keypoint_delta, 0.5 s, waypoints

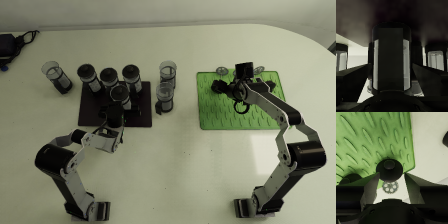R 224 769 456, -19 84 51, -89 -36 27, 47. L -202 793 424, -2 41 91, -100 0 -2, 82. Camera 867, -1 91 42, 100 1 0

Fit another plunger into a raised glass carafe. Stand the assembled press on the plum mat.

R501503500507502498499500501 L499501500495502497504503498
